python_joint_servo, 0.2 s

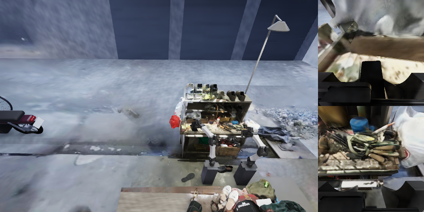R joints 1 71 70 -42 1 1, 328 -248 293, 73 0 -69, 0 -100 0, 73. L joints 24 107 107 -38 7 12, 469 448 319, 77 21 -60, 20 -98 -9, 70. Camera -1209 934 1946, 81 2 -59, 3 -100 0
right.servo_j([0.014, 1.243, 1.226, -0.740, 0.012, 0.011])
right.gripper.move(0.073)
left.servo_j([0.421, 1.863, 1.869, -0.656, 0.127, 0.206])
left.gripper.move(0.070)

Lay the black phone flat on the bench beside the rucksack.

left.servo_j([0.421, 1.882, 1.956, -0.724, 0.127, 0.206])
left.gripper.move(0.030)
